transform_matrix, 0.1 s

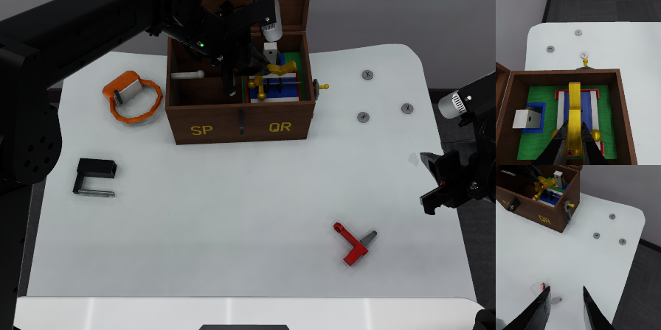R 231 -244 221, 64 30 -71, 43 -90 0, 30. L 438 -44 140, -1 -73 -68, -100 1 1, 12. Camera 5 2 691, 43 -2 -90, -5 -100 0
right matrix: 0.638 0.428 0.640 0.231 0.305 -0.904 0.300 -0.244 0.707 0.004 -0.707 0.221; gripper: 0.030
left matrix: 0.000 -1.000 -0.008 0.438 -0.679 0.006 -0.734 -0.044 0.734 0.006 -0.679 0.140; gripper: 0.012

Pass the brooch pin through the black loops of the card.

right matrix: 0.638 0.428 0.640 0.231 0.305 -0.904 0.300 -0.244 0.707 0.003 -0.708 0.221
left matrix: 0.000 -1.000 -0.008 0.438 -0.678 0.006 -0.735 -0.045 0.735 0.005 -0.678 0.140; gripper: 0.000
